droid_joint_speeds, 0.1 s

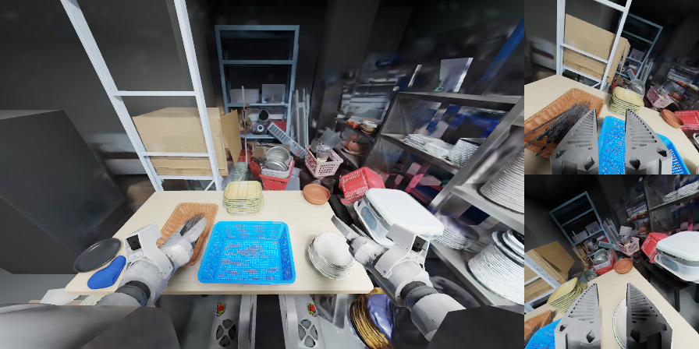R joints -142 15 11 -167 28 -31 5, 214 -256 267, 93 0 -37, -17 -89 -42, 66. L joints 142 -16 -9 -167 -19 31 -8, 213 260 260, 92 1 -38, 15 -93 33, 65. Base. Camera -114 24 683, 84 0 -55, 0 -100 0

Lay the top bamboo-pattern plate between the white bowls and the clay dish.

[0.08, 0.35, 0.10, 0.00, 0.52, -0.21, -0.12, 0.79, 0.02, 0.03, 0.00, 0.02, 0.00, -0.05, -0.03, 0.81, 0.000, 0.000, 0.00]
